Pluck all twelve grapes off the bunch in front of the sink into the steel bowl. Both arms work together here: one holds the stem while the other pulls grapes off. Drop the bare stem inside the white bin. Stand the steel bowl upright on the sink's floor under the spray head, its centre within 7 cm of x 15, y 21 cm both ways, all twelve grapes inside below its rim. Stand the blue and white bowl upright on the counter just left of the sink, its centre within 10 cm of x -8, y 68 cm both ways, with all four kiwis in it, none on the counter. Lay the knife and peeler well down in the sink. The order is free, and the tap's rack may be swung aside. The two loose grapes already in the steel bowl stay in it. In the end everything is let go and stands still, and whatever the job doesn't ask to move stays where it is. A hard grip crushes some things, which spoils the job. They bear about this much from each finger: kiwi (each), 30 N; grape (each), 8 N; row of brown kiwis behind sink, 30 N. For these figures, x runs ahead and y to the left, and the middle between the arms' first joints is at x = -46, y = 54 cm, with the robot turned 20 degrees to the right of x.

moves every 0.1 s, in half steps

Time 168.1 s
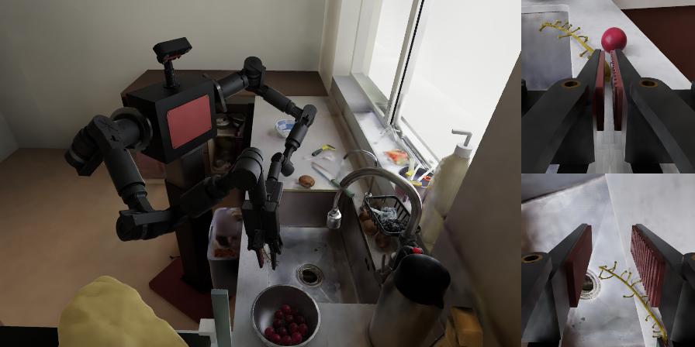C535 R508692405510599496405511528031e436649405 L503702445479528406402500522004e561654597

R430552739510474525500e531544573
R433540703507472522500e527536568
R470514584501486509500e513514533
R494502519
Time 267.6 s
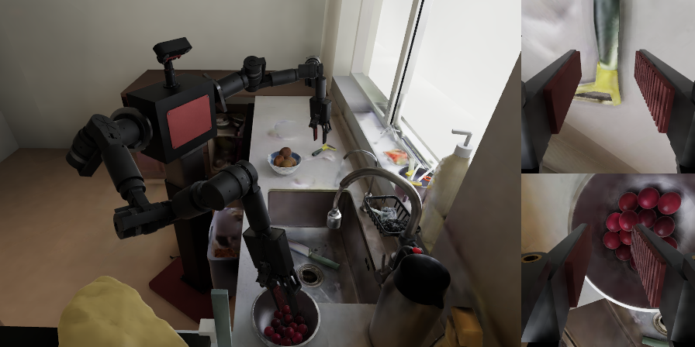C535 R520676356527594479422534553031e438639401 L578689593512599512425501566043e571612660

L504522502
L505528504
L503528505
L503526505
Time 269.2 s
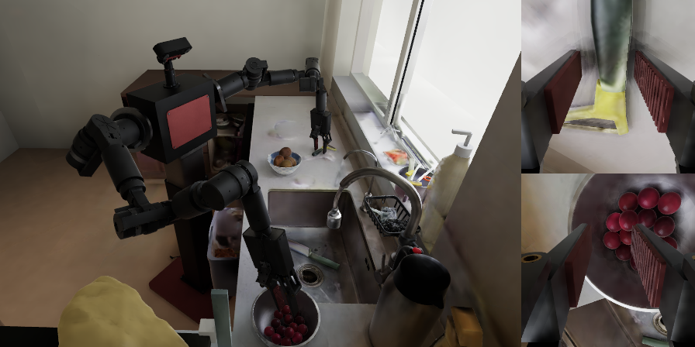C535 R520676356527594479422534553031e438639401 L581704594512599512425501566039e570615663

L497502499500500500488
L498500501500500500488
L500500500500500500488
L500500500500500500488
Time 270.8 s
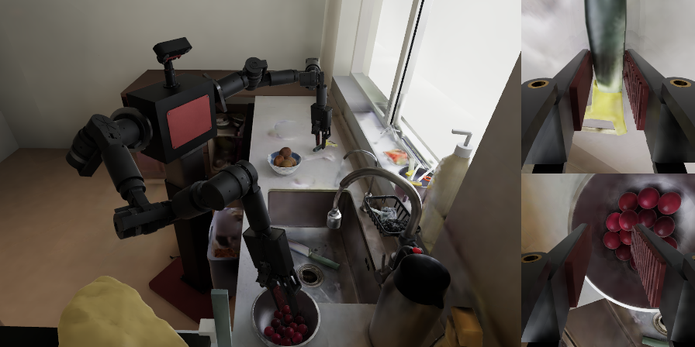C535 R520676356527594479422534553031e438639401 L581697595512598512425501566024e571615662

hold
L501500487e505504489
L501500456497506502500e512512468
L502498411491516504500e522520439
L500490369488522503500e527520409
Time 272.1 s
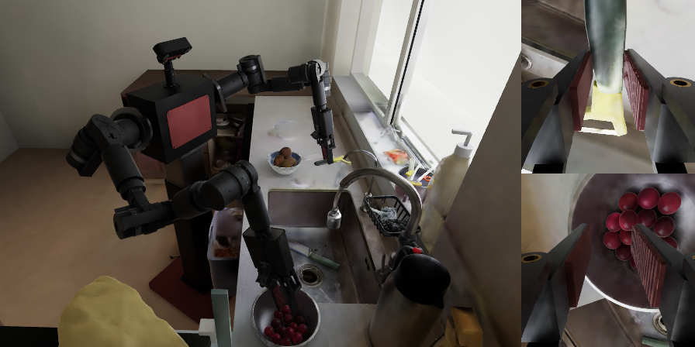C535 R520676356527594479422534553031e438639401 L573670517524596490469518593024e572604602

L485450442498512489500e475462452
L493478476499504496500e489484481
L498494494
hold
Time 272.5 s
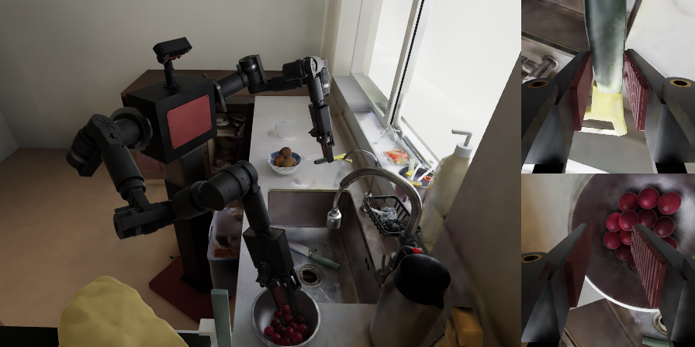C535 R520676356527594479422534553031e438639401 L572666512527595488473520594024e569600596

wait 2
L495516493501502502500e499504496
L488558479507510507500e494514480
L480612460512518511500e485528457
L475662449517520515500e476544439
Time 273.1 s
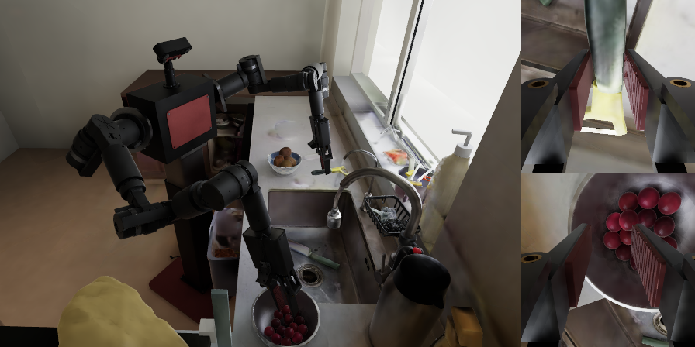C535 R520676356527594479422534553031e438639401 L569681506521597491482513597024e566603590

L474698448517524515500e466558426
L479720451515526511500e458570424
L490724461513528505500e451578425
L499712467508528502500e445580431
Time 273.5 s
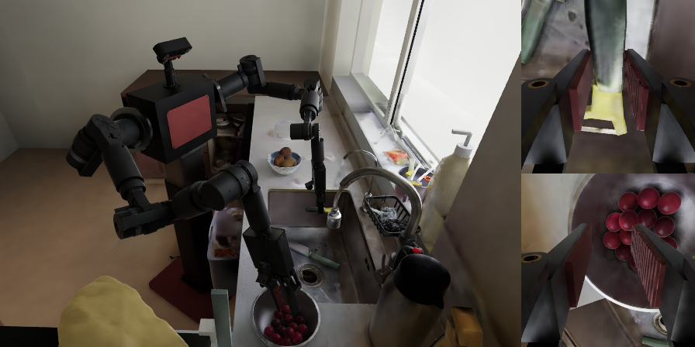C535 R520676356527594479422534553031e438639401 L567724495514599497502502600024e558617576

L508686473505528497500e444578443
L513652479503526493500e450570454
L512612482501520494500e459554468
L507566488499512496500e473532482
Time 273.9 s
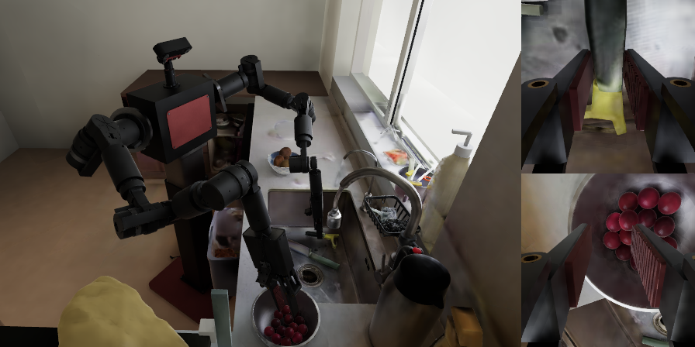C535 R520676356527594479422534553031e438639401 L569752491517599497519500598024e549629568

L501526494e491512494
L500506500
hold
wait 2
L500510500
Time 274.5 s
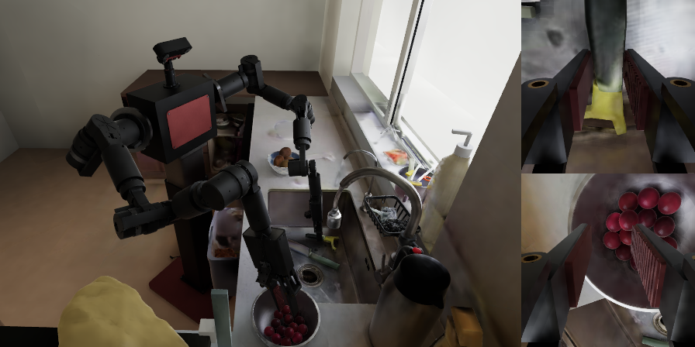C535 R520676356527594479422534553031e438639401 L569754491517598496520500598024e548631567

L500518500
L500518500
L498514501
L500512500
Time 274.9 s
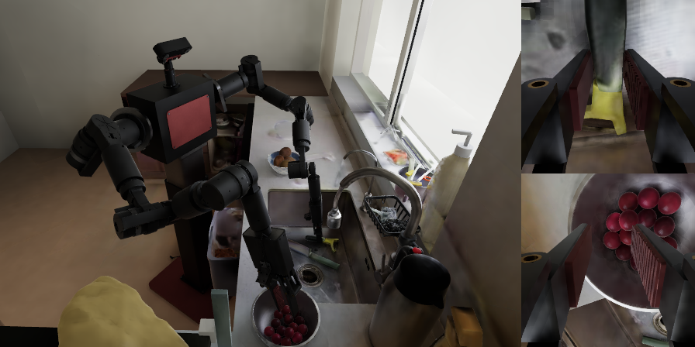C535 R520676356527594479422534553031e438639401 L569757490517598496520501598024e547632566

L500514500
L498510501
L498504501500500500514
L500500500500500500514
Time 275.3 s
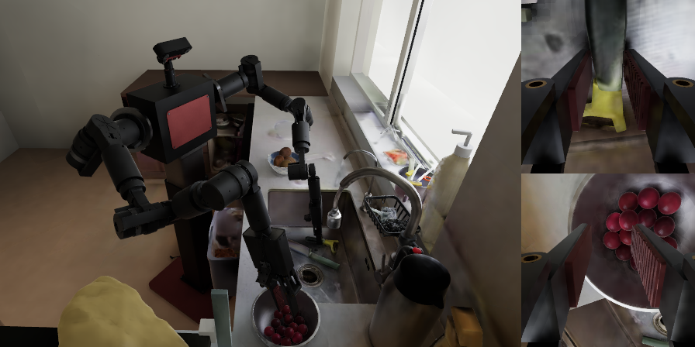C535 R520676356527594479422534553031e438639401 L569758490517598496520501598030e546634566

L500500500500500500512
hold
hold
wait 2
L500488500500500500508
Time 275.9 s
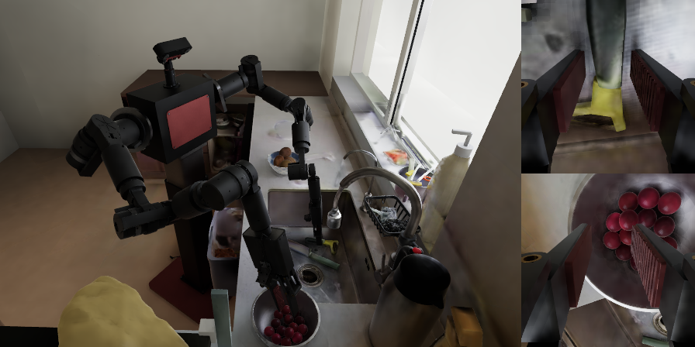C535 R520676356527594479422534553031e438639401 L569758490517598496520501598037e547633566

L500476500500500500508
L502480499500500500506
L502478499
L500474500
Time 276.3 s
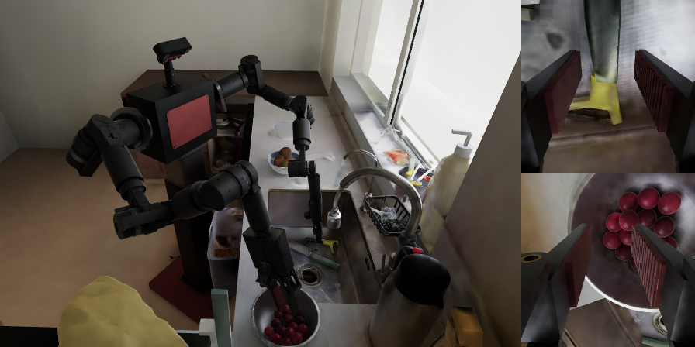C535 R520676356527594479422534553031e438639401 L569754491517598496520500598042e548631567

L502480499
L502492499
hold
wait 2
L490482500501500504500e507488503
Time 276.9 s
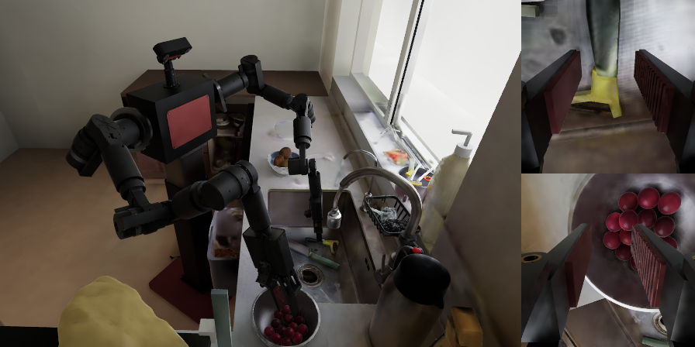C535 R520676356527594479422534553031e438639401 L569752491517599496520500598042e550628568

L467432501501502512500e521458513
L436366502501508519500e539420529
L412304509500516524500e548390545
L395264523496524527500e549376561
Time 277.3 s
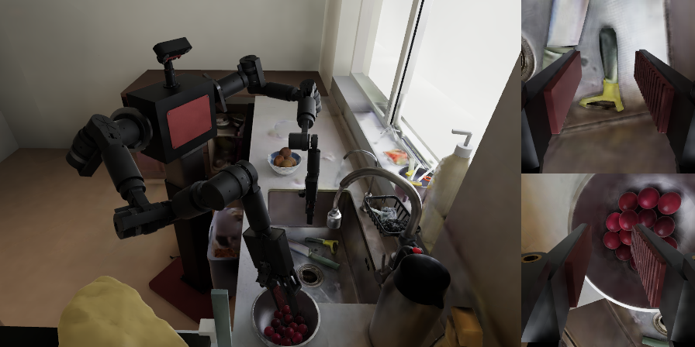C535 R520676356527594479422534553031e438639401 L554723494502600497528502596042e556613574

L393252546496530522500e544378574
L406270564494532516500e535394576
L429318566494530509500e525418568
L458386548496520505500e513450544
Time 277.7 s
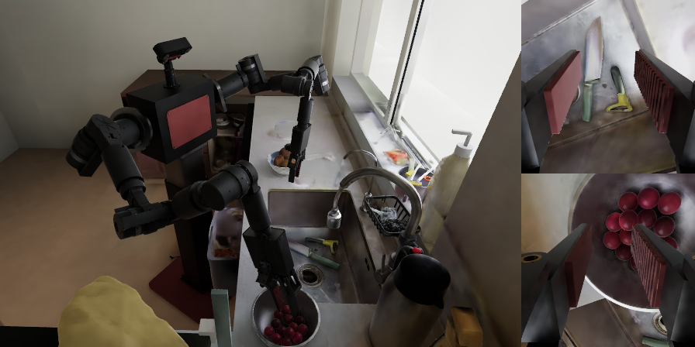C535 R520676356527594479422534553031e438639401 L536681505491599495547509588042e562594587

L484452518498508501500e504480517
L498490504
hold
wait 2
R504502502501496502500e504496502
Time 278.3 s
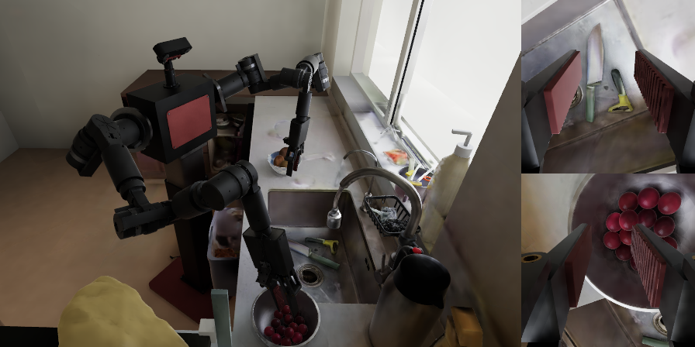C535 R520677356527594480422533553031e438639401 L535678507490599494549510587042e563592589

R510506510499490506500e511492509
R519512521495480511500e520488518
R529518531493470514500e526482528
R534520540491462518500e533476533
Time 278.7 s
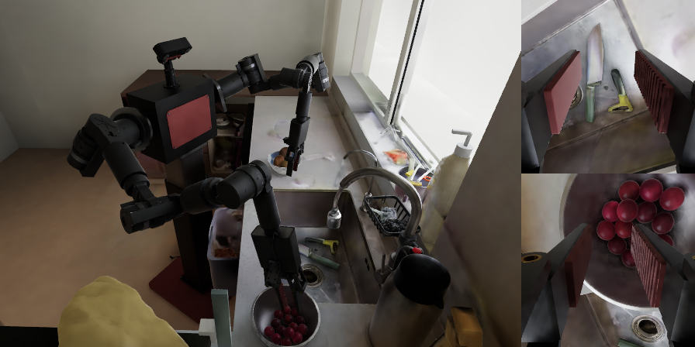C535 R524680360522596480411528536031e442635405 L535678507490599494549510587042e563592589

R536520546486456522500e535472541
R537516550483450524500e538468549
R533512552482446527500e539462553
R529506550481444530500e538454556
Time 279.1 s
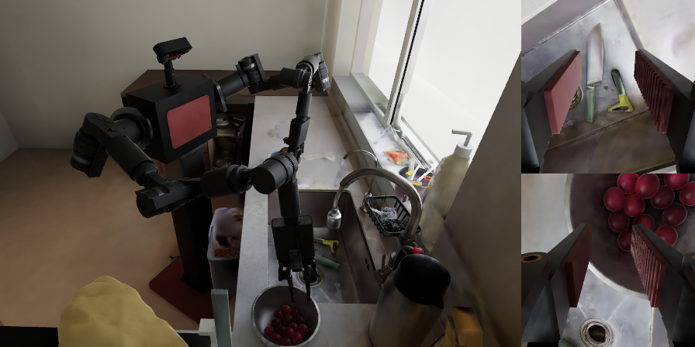C535 R530683369512596475401512497031e450629415 L535678507490599494549510587042e563592589

R526500545480444531500e534452557
R523492540479446529500e530454555
R518486534478450527500e523458552
R514484527479458526500e520460547
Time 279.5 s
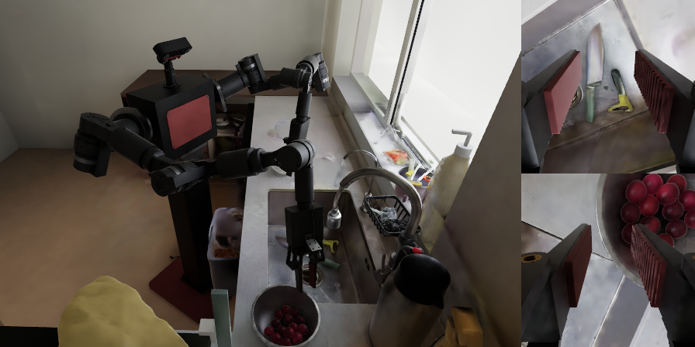C535 R534682376504593464410488459031e455620425 L535678507490599494549510587042e563592589

R511482519483464521500e517462542
R507482514487474516500e510476529
R503490508492486510500e505484518
R501496504498494504500e503492508
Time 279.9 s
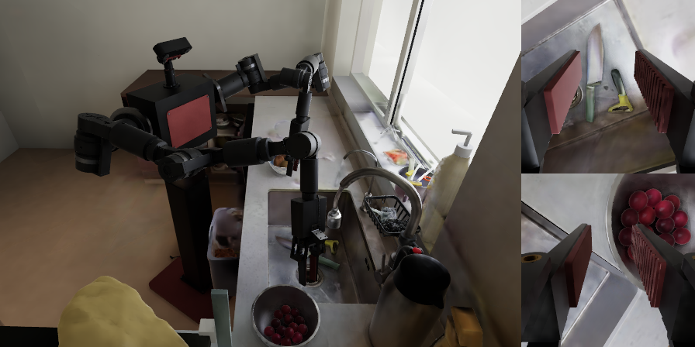C535 R535679379501590457419476446031e457615431 L535678507490599494549510587042e563592589

R501498502
hold
hold
hold
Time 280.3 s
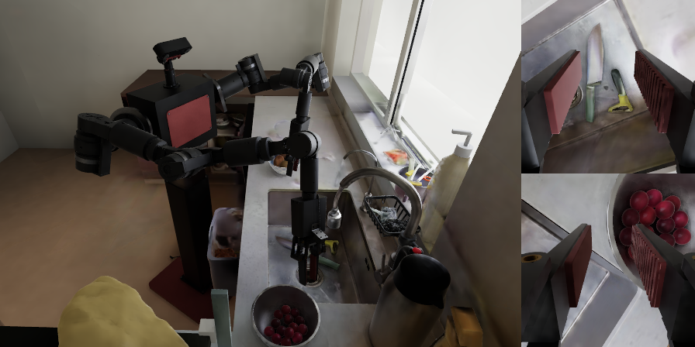C535 R536679379501590457419476446031e457615431 L535678507490599494549510587042e563592589

hold
R501510494
R499522488
R500516493
R499518491
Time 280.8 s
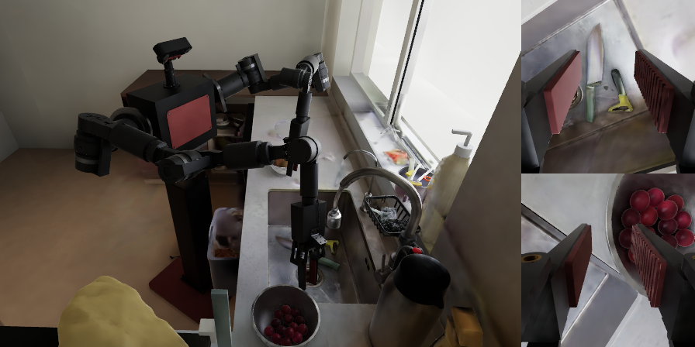C535 R535682377501590457420475446031e457617430 L535678507490599494549510587042e563592589

R500522490
R500516493
R500518493
R499522488
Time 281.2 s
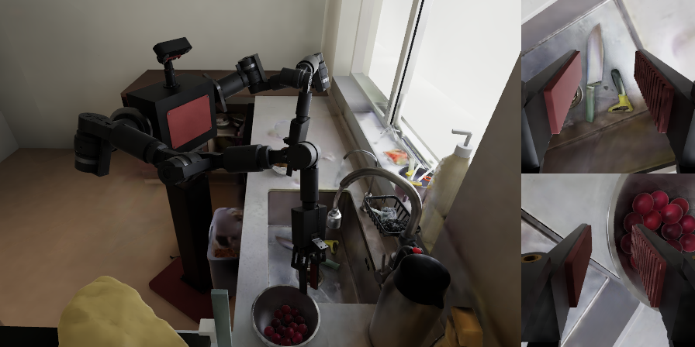C535 R536686376502590457420475446031e457618430 L535678507490599494549510587042e563592589

R499516491
R500518493
R500524490
R500516493
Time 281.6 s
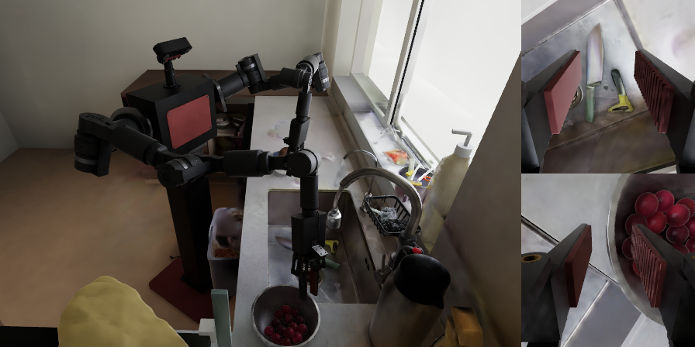C535 R536690374501590457420475446031e457619429 L535678507490599494549510587042e563592589

R500516493
R500520490
R499516491
R500512493
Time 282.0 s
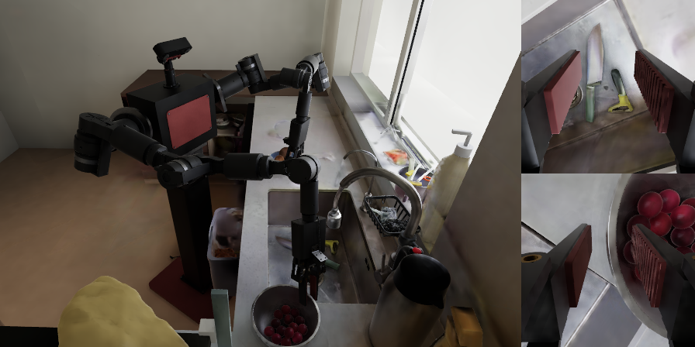C535 R536693373502590457420476446031e457620429 L535678507490599494549510587042e563592589

R500514493
R499510496500500500492
R499504498500500500492
R500500500500500500484
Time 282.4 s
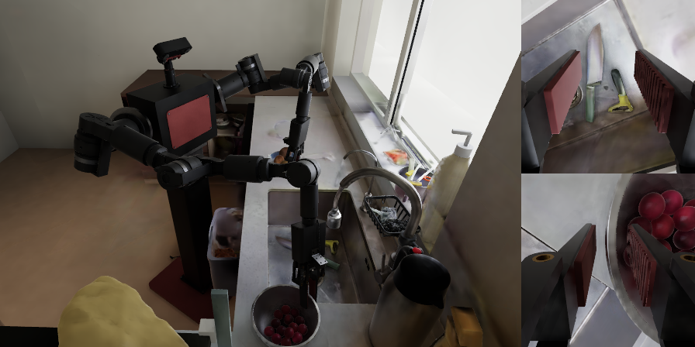C535 R536694372502590457420476446022e457620429 L535678507490599494549510587042e563592589

R502500499500500500485
R500500500500500500487
R500500500500500500491
R500500500500500500493
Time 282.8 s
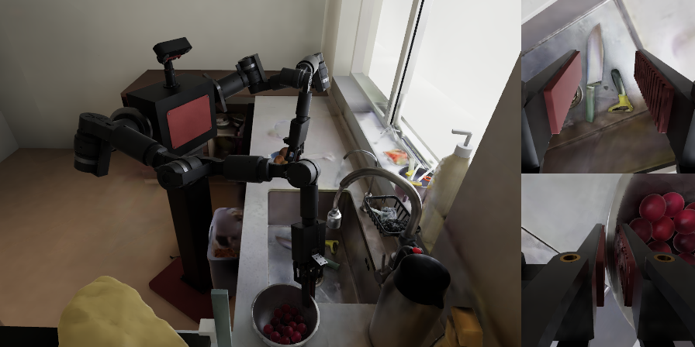C535 R536695372502590457420476446009e457620429 L535678507490599494549510587042e563592589

R500500500500500500495
R500500500500500500495
R500488500
R500476500
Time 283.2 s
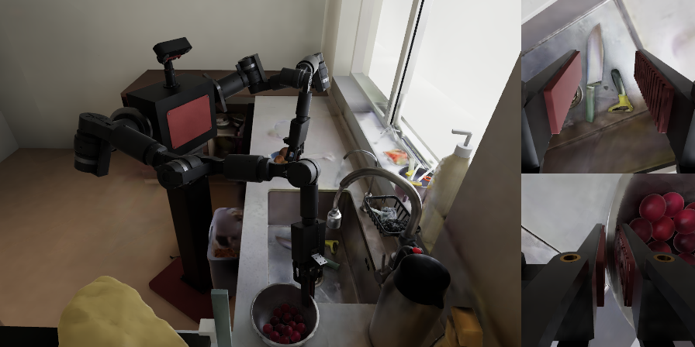C535 R536694372501590457420475446009e457619429 L535678507490599494549510587042e563592589

R500478500
R502478499
R499474498
R499478498
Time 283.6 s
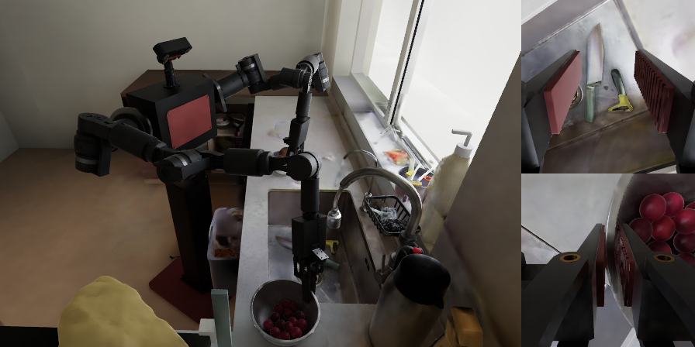C535 R536689372501590457420475446009e457615429 L535678507490599494549510587042e563592589

R502478499
R502474499
R500478500
R500488500
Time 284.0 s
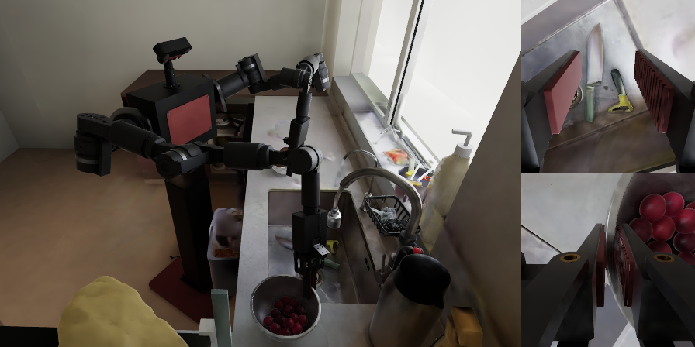C535 R536685372501590457420475446009e457611430 L535678507490599494549510587042e563592589

hold
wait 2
R503498505e502506503
R510498525496494501492e503520512
R517498549491488504492e506540520
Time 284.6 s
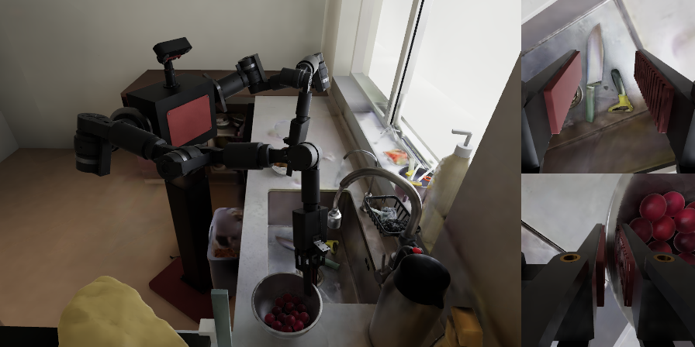C535 R537684374502589455421474445009e457615431 L535678507490599494549510587042e563592589

R521500577487482506492e511550538
R522502606490480507492e511562548
R519506630490476507492e505572550
R509512649492472506492e499578549
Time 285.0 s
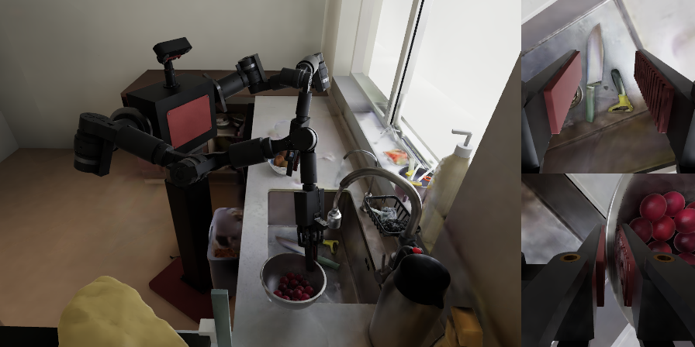C535 R540684397505586450431466436009e459627440 L535678507490599494549510587042e563592589

R499514655493470505492e493582546
R487516652495472503492e489572544
R480516634497476502492e488560540
R480512606498482501492e490546531
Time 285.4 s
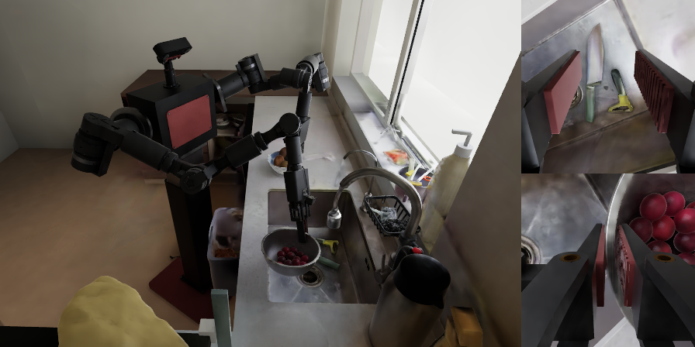C535 R538687425512585449445463425009e457640448 L535678507490599494549510587042e563592589

R486508565500488500492e494528519
R494504526e497512507
R499502506
hold
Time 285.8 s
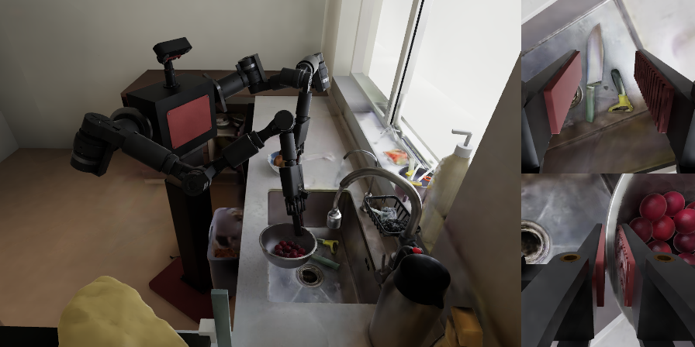C535 R536688431514585449448463423009e456643450 L535678507490599494549510587042e563592589

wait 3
R506508501501498502492e501500502
R521528505502490503492e498504501
R541556513505478504492e496514501
R555582520505468504492e493522500
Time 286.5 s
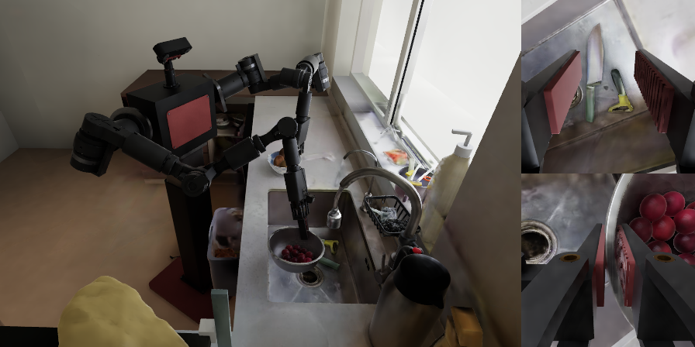C535 R543695432518586453458464417009e456644450 L535678507490599494549510587042e563592589

R562604528508464504492e491526501
R565618535509460503492e491526504
R563626542511460502492e488528503
R555628545510462500492e489528505
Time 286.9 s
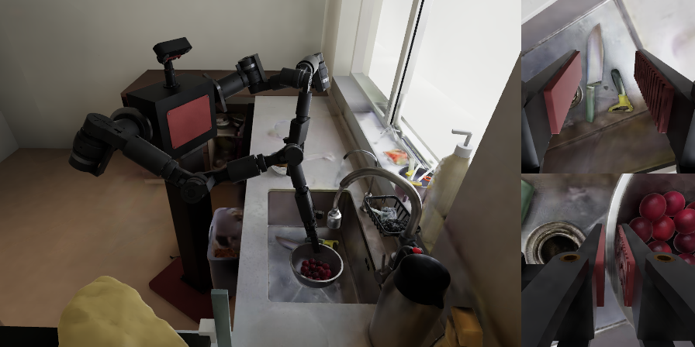C535 R556719440529589465484469406009e453650450 L535678507490599494549510587042e563592589

R548622545512466499492e489526505
R537610540511470498492e489524505
R526590535509476496492e489522502
R517568525505484497492e491516501
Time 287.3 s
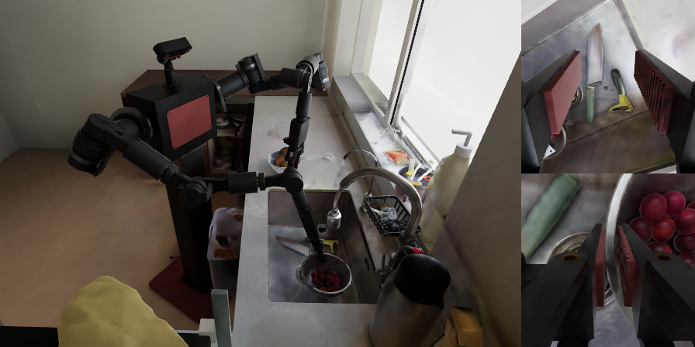C535 R563739447536590478503475403009e451655450 L535678507490599494549510587042e563592589

R510540515503492498492e497508502
R503516508e498504501
R501504502
hold
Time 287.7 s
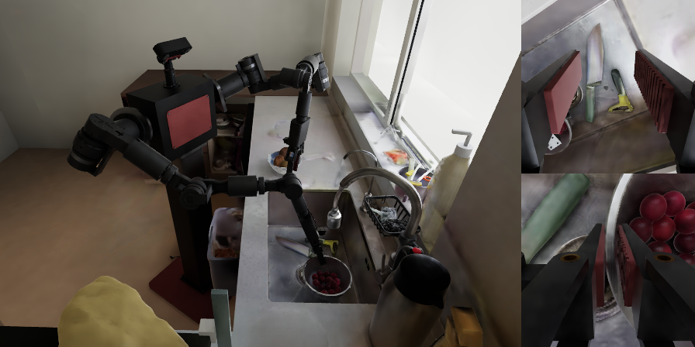C535 R564743448537590480506476403009e451656451 L535678507490599494549510587042e563592589

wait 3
R500508500
R501518502
R498522501
R500522500
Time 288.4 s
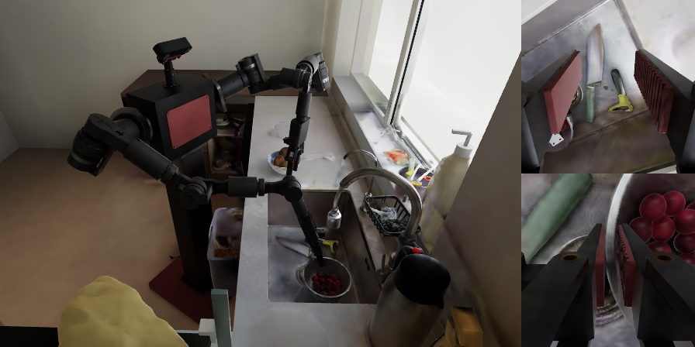C535 R564746449538590480506476403009e451656452 L535678507490599494549510587042e563592589

R500518500
R500512500
R500508500
R499510498
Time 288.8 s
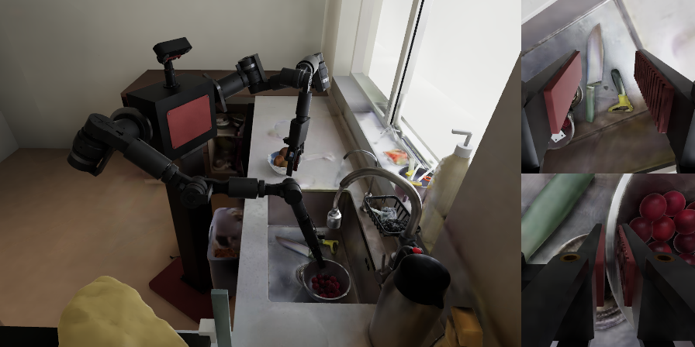C535 R564749449538590480506476403009e451655452 L535678507490599494549510587042e563592589

R499506498500500500518
R500504500500500500518
R500500500500500500516
R500500500500500500506
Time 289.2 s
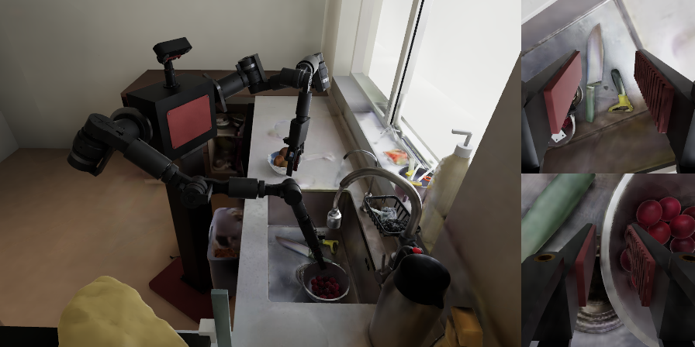C535 R565749449538590480506476403024e451656452 L535678507490599494549510587042e563592589

hold
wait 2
R494490502
R489478505
R493482505
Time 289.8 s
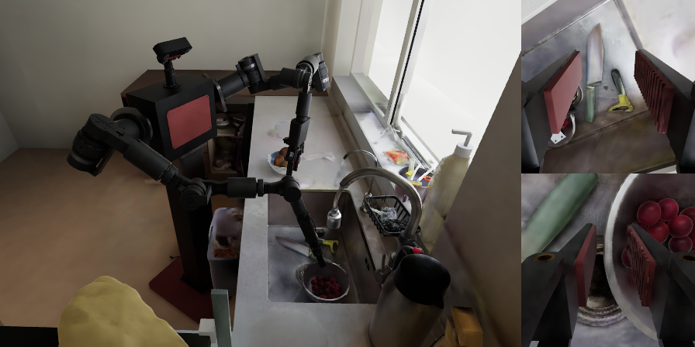C535 R564746450538590480506476403024e450657451 L535678507490599494549510587042e563592589

R494484502
R491480504
R493484505
R493484505e498500482
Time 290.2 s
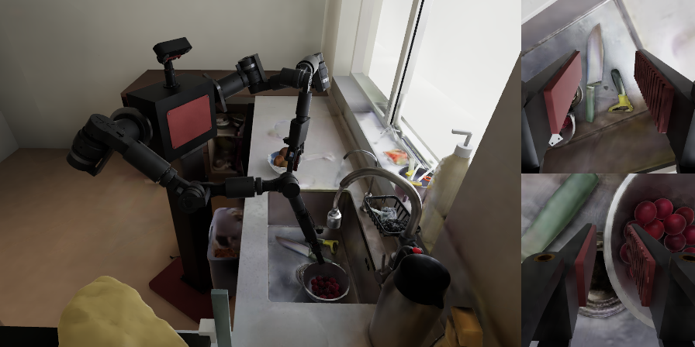C535 R562743451538590480506476403024e449659450 L535678507490599494549510587042e563592589

R489478505e496500481
R493482500
R496482501500500500510
R494478502500500500510
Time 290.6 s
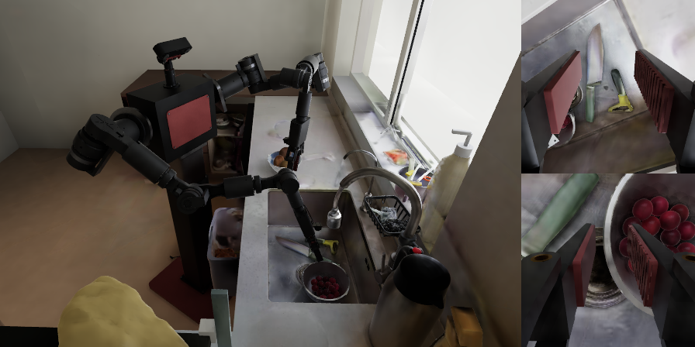C535 R561739451538590480506476403028e448659447 L535678507490599494549510587042e563592589

R498484501500500500508
R500494500
hold
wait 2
R498488494496498501500e502496496
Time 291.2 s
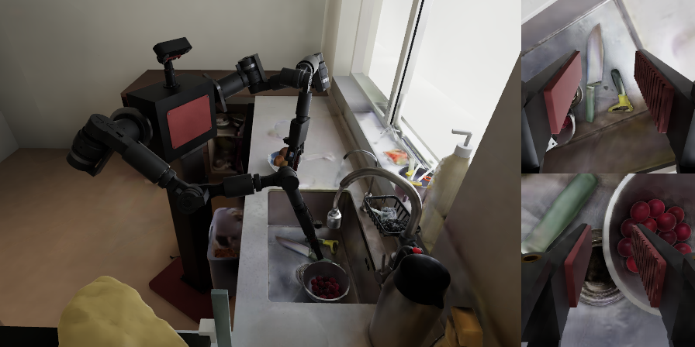C535 R560737451538590480507475403031e449658446 L535678507490599494549510587042e563592589

R491454477488492503500e505486487
R482410452477484509500e511472473
R469374434467482513500e516458463
R455354427461482514500e515448458
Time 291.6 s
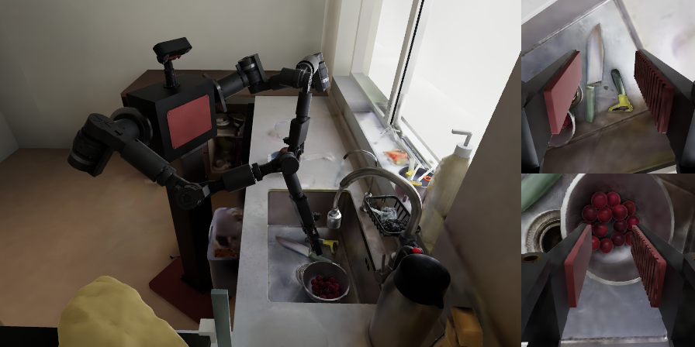C535 R554719441534588468520460411031e451653441 L535678507490599494549510587042e563592589

R443352427461484514500e513448455
R441366434464486515500e508450458
R445394448470490513500e506458467
R463432467483496507500e503474479
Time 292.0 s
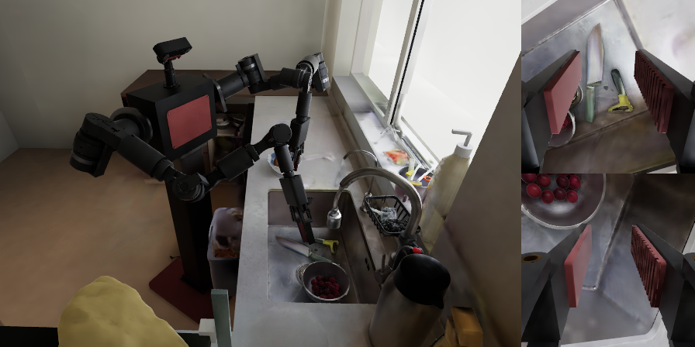C535 R543694429529582451532443424031e452644434 L535678507490599494549510587042e563592589

R485470486494498502500e500490490
R498492497
hold
hold
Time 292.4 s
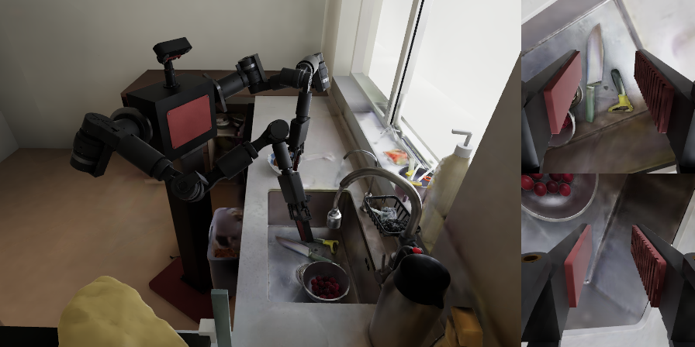C535 R542692428529582450533442425031e452643433 L535678507490599494549510587042e563592589

hold
hold
hold
hold
